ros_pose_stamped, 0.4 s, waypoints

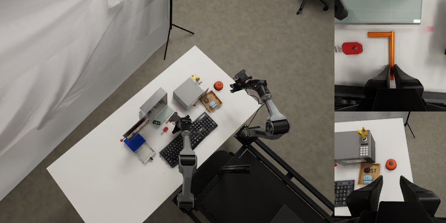R 296 -436 200, 52 -5 -86, -11 -99 -1, 39. L 370 -14 13, 19 0 -98, 7 -100 1, 10. Camera 189 252 1434, 21 -19 -96, -68 -73 -1
right_pose: {position: {x: 0.2963, y: -0.4364, z: 0.2004}, orientation: {x: 0.962, y: -0.053, z: 0.269, w: 0.009}}
right_gripper: {position: 0.0392}
left_pose: {position: {x: 0.3704, y: -0.0140, z: 0.0130}, orientation: {x: 0.995, y: 0.033, z: 0.096, w: 0.003}}
left_gripper: {position: 0.0095}

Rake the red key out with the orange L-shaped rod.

right_pose: {position: {x: 0.2959, y: -0.4370, z: 0.2002}, orientation: {x: 0.961, y: -0.051, z: 0.271, w: 0.010}}
right_gripper: {position: 0.0401}
left_pose: {position: {x: 0.3701, y: -0.0138, z: 0.0126}, orientation: {x: 0.995, y: 0.036, z: 0.097, w: 0.004}}
left_gripper: {position: 0.0257}
